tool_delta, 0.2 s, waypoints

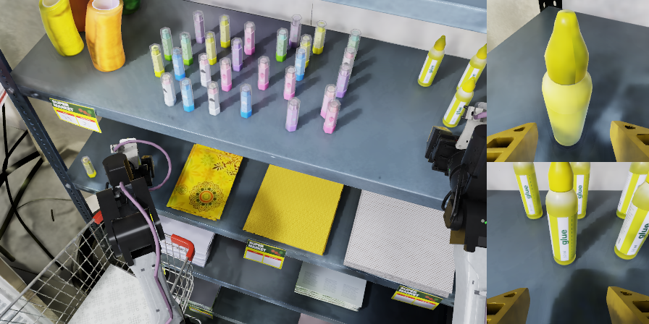R 385 674 526, 26 36 90, 96 0 -28, 55. L -296 1067 752, -9 43 90, 99 -3 11, 51. Camera 1124, 0 82 57, 100 0 0

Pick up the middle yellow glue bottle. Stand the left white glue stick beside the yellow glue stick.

R500500500500500500501 L528498450499507503501
